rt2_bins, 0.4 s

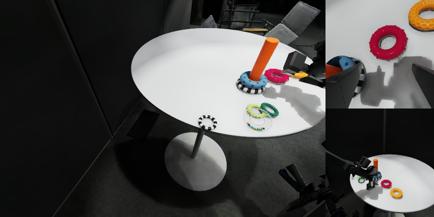R 506 -111 72, 67 -23 -70, -59 -74 -32, 74. Camera 275 527 407, 63 -29 -72, -43 -90 -1

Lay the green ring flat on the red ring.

0 84 207 130 130 147 142 35
